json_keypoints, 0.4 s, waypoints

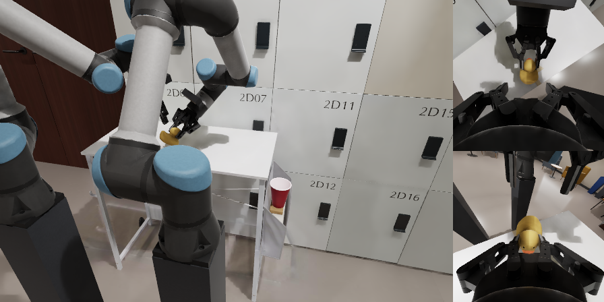R 479 -12 100, -56 53 -64, 52 82 22, 38. L 422 25 183, 29 -8 -95, -56 -82 -11, 85. Camera -460 -460 576, 85 22 -48, 24 -97 -1
{"right": {"points": [546.8, -75.0, 176.2, 464.1, -35.8, 93.3, 494.6, 12.4, 106.3]}, "left": {"points": [386.6, 33.9, 297.4, 392.3, -18.5, 177.5, 451.1, 67.7, 188.5]}}

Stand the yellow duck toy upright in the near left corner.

{"right": {"points": [554.0, -69.3, 177.1, 476.6, -19.9, 99.3, 487.5, -2.8, 101.9]}, "left": {"points": [421.6, 13.8, 193.1, 433.8, -39.7, 74.2, 491.2, 47.2, 87.3]}}
